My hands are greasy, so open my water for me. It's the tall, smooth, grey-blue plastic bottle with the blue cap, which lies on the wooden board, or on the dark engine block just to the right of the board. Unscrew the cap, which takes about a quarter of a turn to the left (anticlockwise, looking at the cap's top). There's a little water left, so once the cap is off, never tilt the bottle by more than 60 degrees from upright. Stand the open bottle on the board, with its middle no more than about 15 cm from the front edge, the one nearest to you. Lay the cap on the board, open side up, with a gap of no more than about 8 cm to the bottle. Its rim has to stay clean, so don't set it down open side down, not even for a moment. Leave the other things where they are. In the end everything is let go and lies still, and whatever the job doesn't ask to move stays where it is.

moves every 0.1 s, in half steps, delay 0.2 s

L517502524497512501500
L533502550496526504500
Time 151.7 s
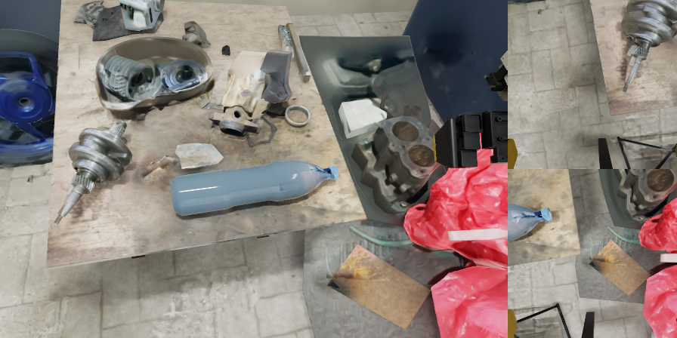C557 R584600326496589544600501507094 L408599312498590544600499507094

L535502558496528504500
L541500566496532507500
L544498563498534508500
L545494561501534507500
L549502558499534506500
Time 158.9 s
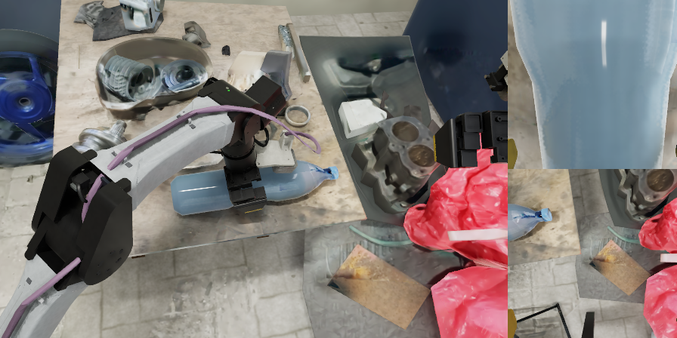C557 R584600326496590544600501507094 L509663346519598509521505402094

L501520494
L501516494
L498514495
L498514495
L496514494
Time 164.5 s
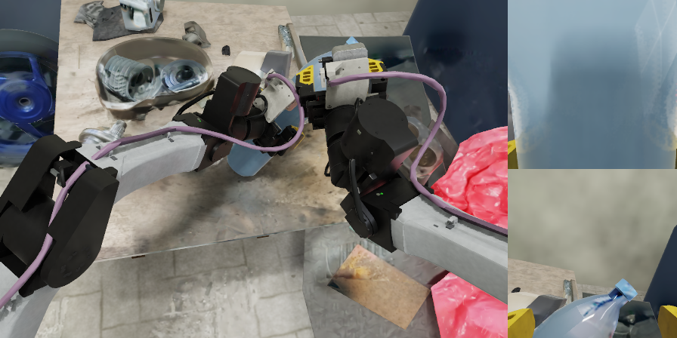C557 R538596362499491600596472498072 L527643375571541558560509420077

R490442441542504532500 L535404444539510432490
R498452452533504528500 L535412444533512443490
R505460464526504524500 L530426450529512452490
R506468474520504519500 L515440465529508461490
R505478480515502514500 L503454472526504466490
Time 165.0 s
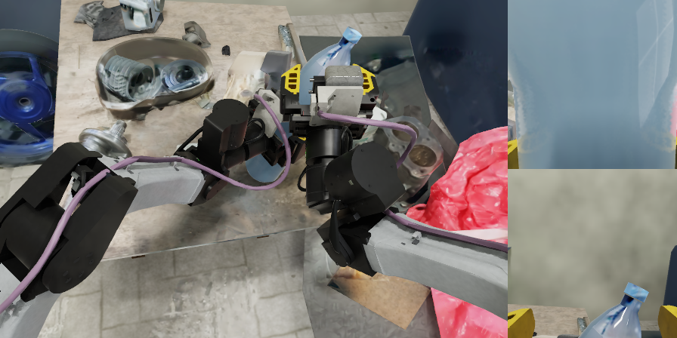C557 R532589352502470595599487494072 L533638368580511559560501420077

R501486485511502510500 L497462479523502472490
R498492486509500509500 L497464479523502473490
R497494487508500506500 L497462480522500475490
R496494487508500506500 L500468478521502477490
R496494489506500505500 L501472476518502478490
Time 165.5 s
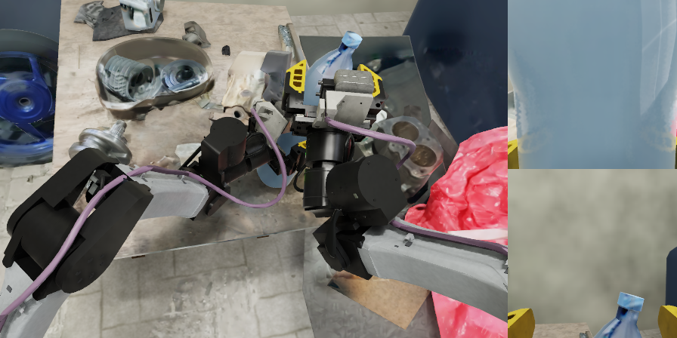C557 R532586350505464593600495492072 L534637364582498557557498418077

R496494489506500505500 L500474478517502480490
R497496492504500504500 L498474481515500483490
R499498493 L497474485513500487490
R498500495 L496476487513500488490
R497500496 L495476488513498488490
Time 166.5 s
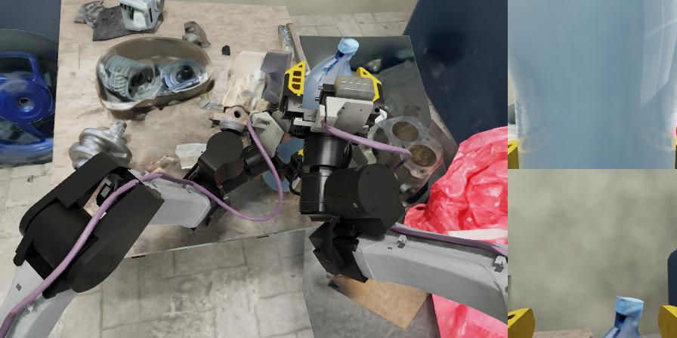C557 R532585348506461592600498492072 L535636361583489555555498417077

L496484503504498496490
L496490503
L497494505
L498498504
L498500504
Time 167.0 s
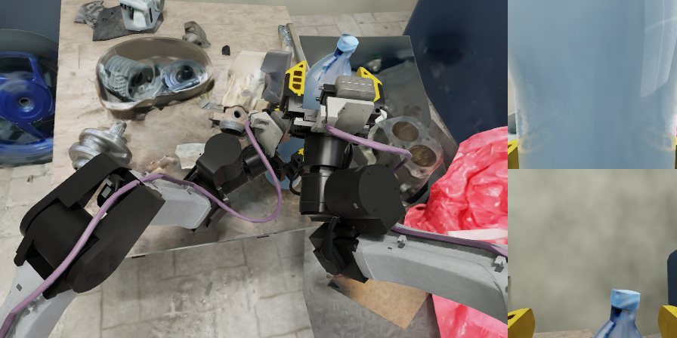C557 R532585348507461592600498492072 L535634360582484555555499417077

hold
R503502521 L499498502502500496490
R507504539 L499498502505500494490
R506502537 L500498500505500494490
R506492541 L502498501506500492490
R502484539504496504500 L502492501508500488490
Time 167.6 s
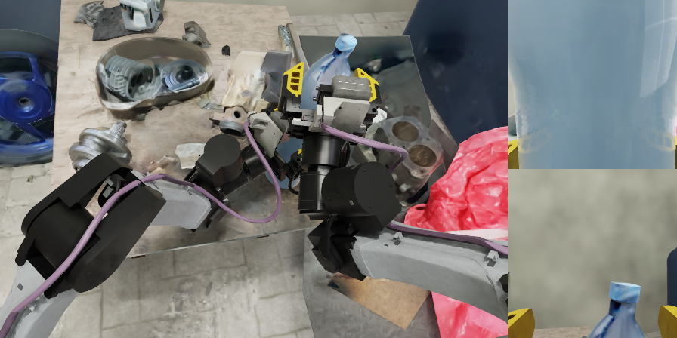C557 R532588350507462592600496491072 L535634360582483555556499417077

R502482537504496504500 L501486503508500488490
R502486537504496502500 L501482503509500487490
R500486531504496502500 L501478503511500488490
R501484530504496502500 L503478504511500488490
R500484527504496502500 L501482503511500488490
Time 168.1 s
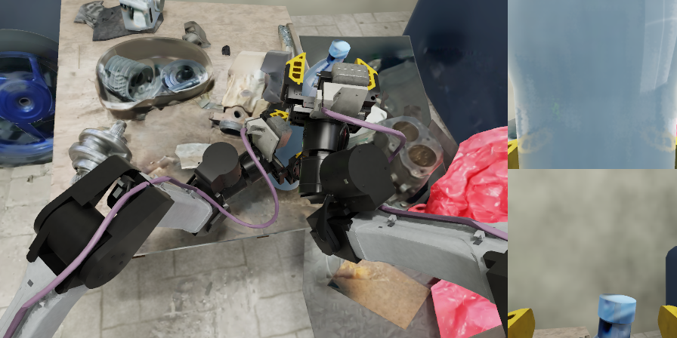C557 R533588356507463592599497491072 L535636360581478555556499417077

R503484526503496504500 L501482503509500487490
R502484523503496504500 L502482501509500487490
R502486523503496504500 L502482501507500490490
R502486523 L502482501505500494490
R501486521 L504482502504500496490
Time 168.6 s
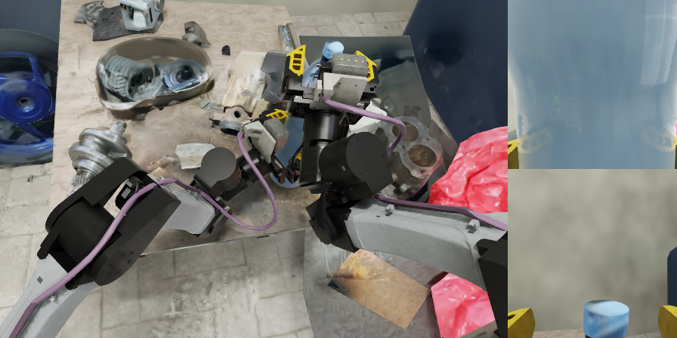C557 R533588360507463593600497491072 L534635361579472554556499417077

R501484516 L504486502
R501484512 L504486502
R502484510 L504490502
R502484510 L503496499
R503484508
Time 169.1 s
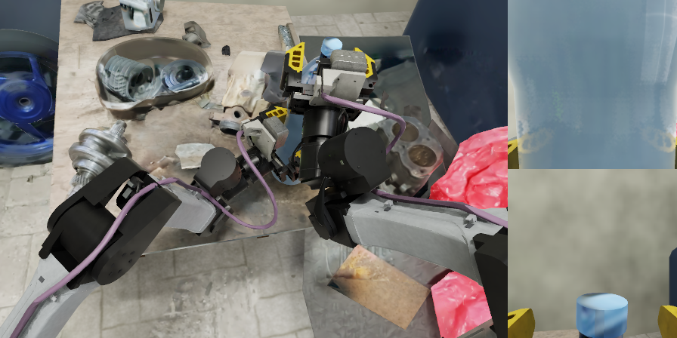C557 R533588362507463593600497492072 L535633361579469553556500417077

R503488508 L503504499
R500494504 L503504499
L502504501
hold
hold
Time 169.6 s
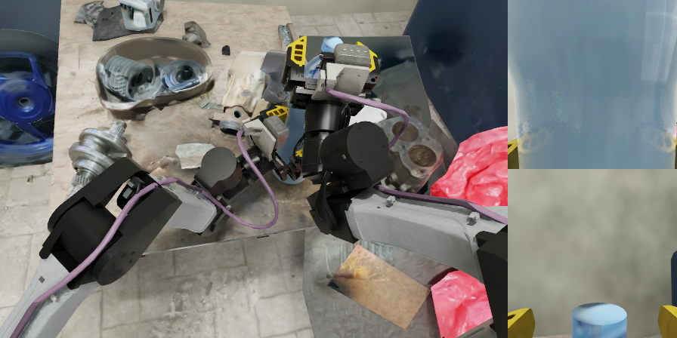C557 R534587363506462592600498492072 L535633361578468553556500417077

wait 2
R504496500500500500492
R507494499500500500492
R507494499502500501484
R506492496502500501484
R502492496502484501484 L500502500500508500490
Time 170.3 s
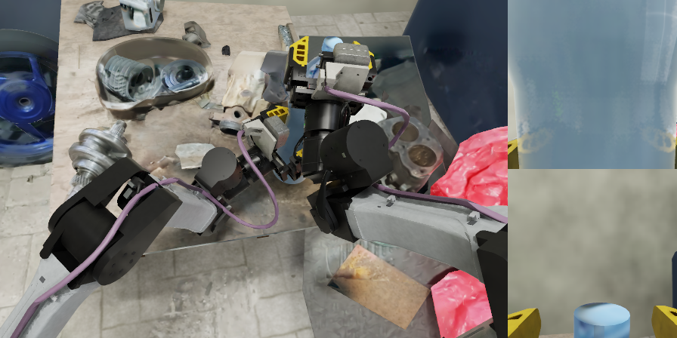C557 R534587363506462592600498493062 L535633361578468553556500417077

R500492496502468501484 L500502500500514500490
R501492494502456501484 L502502496500520500490
R497490485502448501484 L500504496499524502490
R492492485501444503484 L495500497502524501490
R489498486500444500484 L494498499502526501490
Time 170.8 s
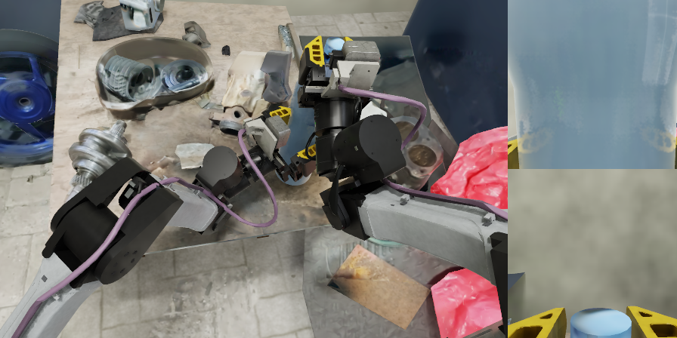C557 R534587365494462592600498506032 L536633360581468549551499414077

R489502486499444497484 L495502497502526501490
R490504484498444499492 L494500495502528501490
R491500482500442500492 L495498493502528501490
R491498478500442500492 L495496493502528501490
R493496478503444499490 L494494495502528501490
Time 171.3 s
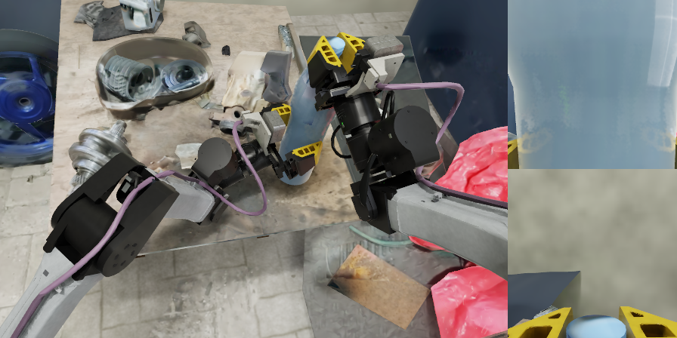C557 R533586365463462585592500540026 L536633361587468538539498408077

R490492479502444501490 L492494494503526499490
R488490483504442502490 L490494497503524499490
R488488485504442502490 L487494498503524499490
R491486482504444502490 L488494496503524499490
R492484480503444504490 L488494496504524500490
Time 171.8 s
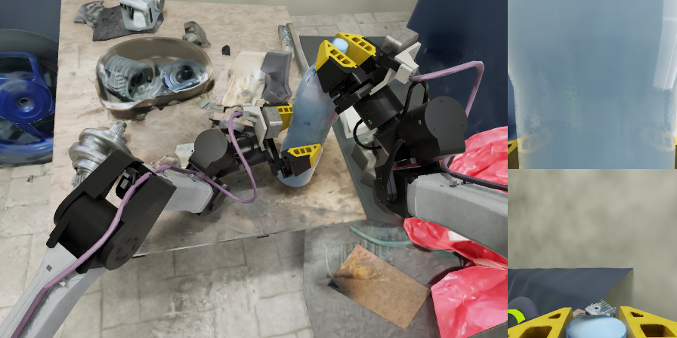C557 R533587364437463568573501569026 L537634360592469523524497403077

R495478479503460504490 L489494495504518500490
R497474480504476502490 L489494495504512500490
R498476481504490502490 L491494495504506500490
R500472487505496503490 L492494498
R503470490 L492496503
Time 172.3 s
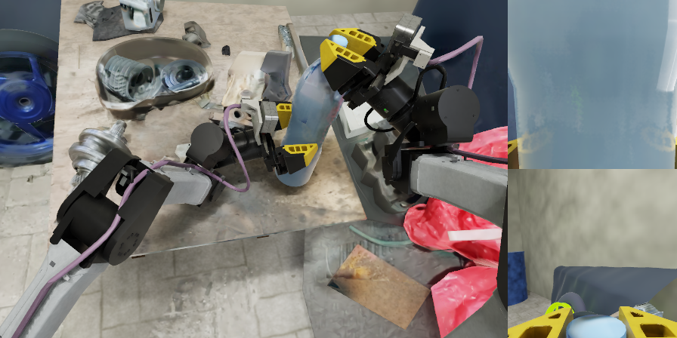C557 R532585363421463549552503585026 L537633359594468513513497401077

R503464490 L492498503
R504466493 L492500503
R505472494 L495500502
R506474492
R506478492
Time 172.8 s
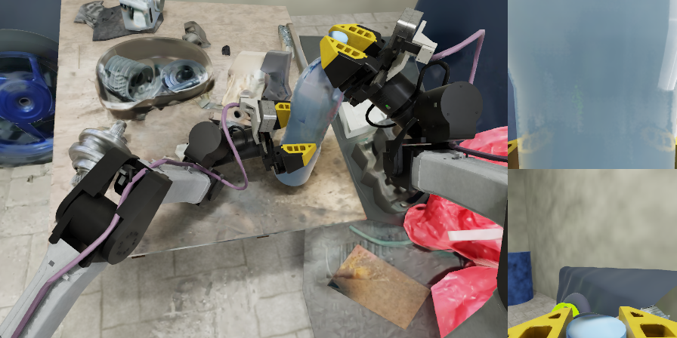C557 R531584363420463547550502587026 L536633359594468511511497401077

R506478492
R506478492
R505480494
R504486496
R504494502 L502504501
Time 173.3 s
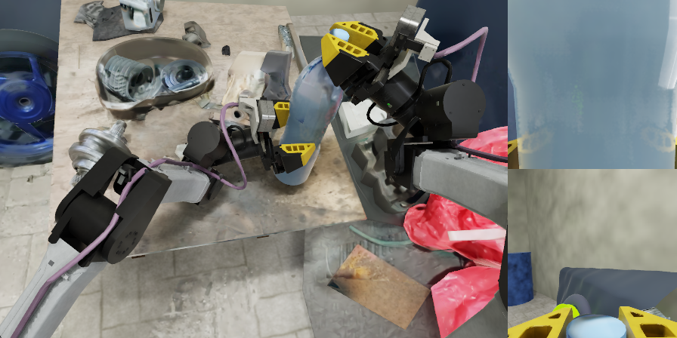C557 R531582362420462546550502587026 L536632359594468511511499401077

R503500504 L502504501
R503502504 L502504501
L502504501
L502504501
L502504501
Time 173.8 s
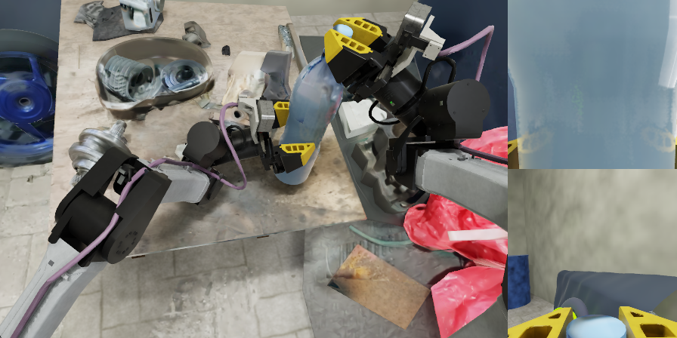C557 R532580362421461547551501586026 L536632359594468511511499401077

L502504501
hold
L501504503
hold
R510496525483504503490 L502508501
R517488551466506505490 L502512501499500497490
R526492569453510508490 L500516500
R530498578448512510490 L500516496
R531522576444512510490 L501508494505502494490
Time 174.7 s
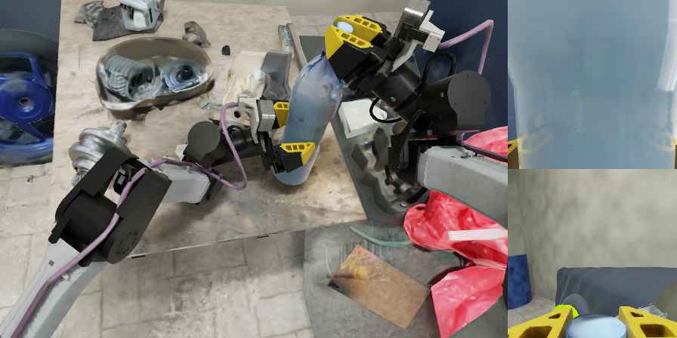C557 R533580366422464551552509585026 L536634360594468513512497401077

R526538573439510510490 L501502494505502494490
R523552570439510510490 L500506496505502494490
R524562568437510509490 L502510496503502495490
R523576565438510507490 L502510496
R521588565436510506490 L502510496
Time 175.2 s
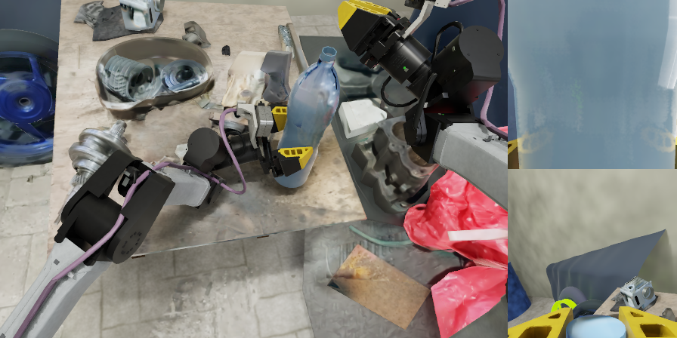C557 R539581378429479567557537573026 L535636360593467512512499401077

R520600557436508508490 L504510497
R518602552436508508490 L504510497
R519602543438508507490 L504510497
R518598536440508508490 L503510499
R518600527441508506490 L503510499
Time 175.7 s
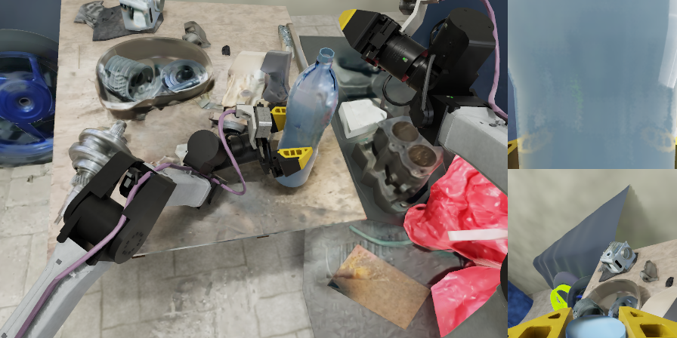C557 R544595387434503575560563549026 L535636360593465512512500401077

R516600522441508506490 L503510499
R515602514441508506490 L503510499
R513604509441508506490 L502510501
R513604502441508506490 L500510500
R511604496441508506490 L500510500
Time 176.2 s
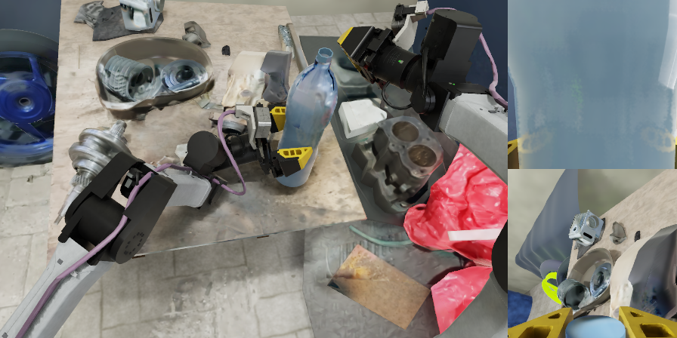C557 R548611391440528575560578519026 L535636360593464512512500401077

R510602489441506506490 L502508501
R508600484441506506490 L503510499
R507598477441506506490 L503510499
R506596470441508506490 L500508500
R503594463441508506490 L500508500
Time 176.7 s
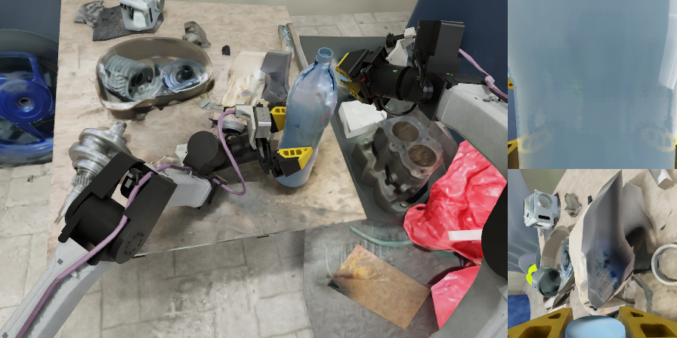C557 R552628389444552564559580486026 L535636360593464512512500401077

R503590459441508506490 L500508500
R501586453441506506490 L500508500
R501584449439506505490 L500508500
R500580442439506505490 L503508499
R499576436437508504490 L503508499
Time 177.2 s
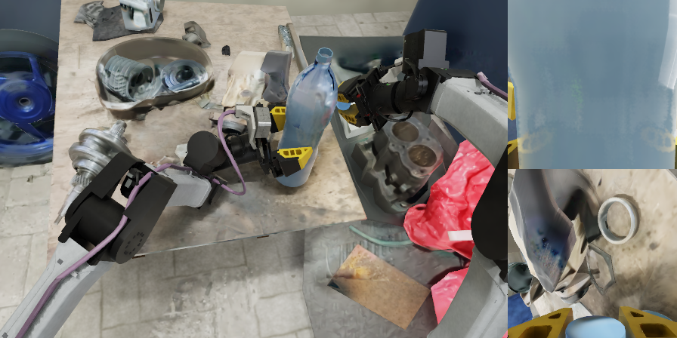C557 R553642382447571546556570456026 L535636360593464512512500401077

R497572431437508504490 L500508500
R496566428437508504490 L500508500
R493562425437506504490 L500508500
R493558420436506503490 L503508499
R491552417436506501490 L500508500
